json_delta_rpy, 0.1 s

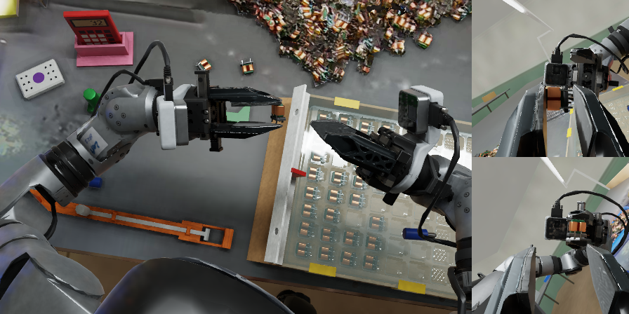R 273 0 221, -16 92 37, 39 40 -83, 40. L 263 62 224, 32 -89 33, -76 -45 -46, 21. Camera 100 17 724, 20 11 -97, 47 -88 0

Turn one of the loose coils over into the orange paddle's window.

{"left": {"position": {"x": -0.4, "y": -0.6, "z": 1.3}, "rotation": {"roll": 0.0, "pitch": -0.5, "yaw": -0.3}, "grip": 0.17}}
